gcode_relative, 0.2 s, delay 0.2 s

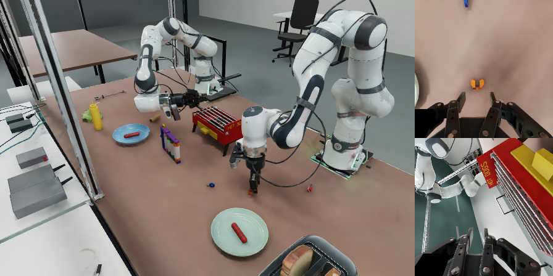R 362 -56 247, -80 59 10, -34 -31 -89, 24. L 461 411 38, -7 10 -99, -82 -57 0, 51. Camera 1126 908 806, -53 -65 -55, -78 63 0

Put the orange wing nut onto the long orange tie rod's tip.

T1 G91 G1 X0.0 Y0.0 Z0.0 A0.0 B0.0 C0.0 S23.9
T2 G91 G1 X0.0 Y0.0 Z0.0 A0.0 B0.0 C0.0 S51.2
